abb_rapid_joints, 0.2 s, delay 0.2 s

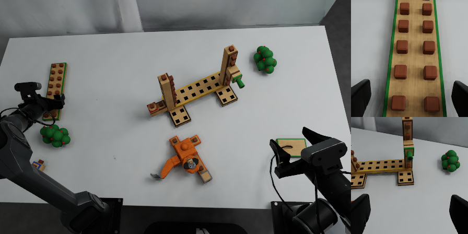R joints 35 20 -24 -21 38 23, 179 -234 261, 83 34 -44, 36 -93 -5, 84. L joints 43 122 -64 85 -25 -54, 417 559 28, 71 5 -71, 7 -100 1, 85. Camera -2 -2 869, 37 8 -93, 2 -100 -8
T_ROB_R: MoveAbsJ [34.6,20.1,-24.5,-20.8,37.8,23.3], vmax, fine, tool0;
T_ROB_R: g_MoveTo 84.0;
T_ROB_L: MoveAbsJ [42.8,121.8,-63.8,85.1,-24.8,-54.1], vmax, fine, tool0;
T_ROB_L: g_MoveTo 85.2;

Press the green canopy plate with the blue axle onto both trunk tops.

T_ROB_R: g_MoveTo 84.3;
T_ROB_L: MoveAbsJ [41.6,124.0,-65.5,83.1,-24.0,-52.6], vmax, fine, tool0;
T_ROB_L: g_MoveTo 85.7;
